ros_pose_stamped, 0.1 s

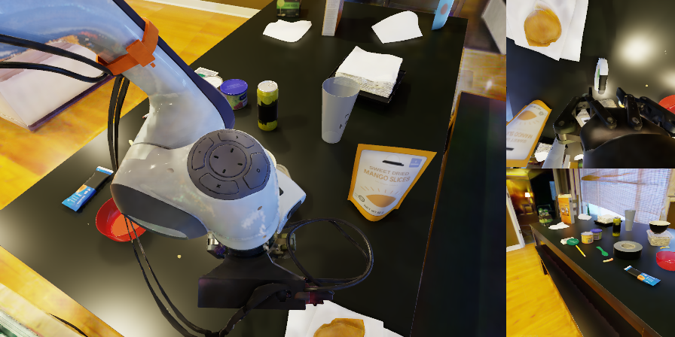R 341 -397 93, 21 7 -97, -40 92 -2, 61. Camera 120 -524 613, 59 32 -74, 42 -90 -5
pose: {position: {x: 0.3415, y: -0.3968, z: 0.0930}, orientation: {x: -0.202, y: 0.973, z: 0.014, w: 0.112}}
gripper: {position: 0.0608}

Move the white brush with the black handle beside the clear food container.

pose: {position: {x: 0.3412, y: -0.3985, z: 0.0780}, orientation: {x: -0.202, y: 0.973, z: 0.015, w: 0.109}}
gripper: {position: 0.0614}
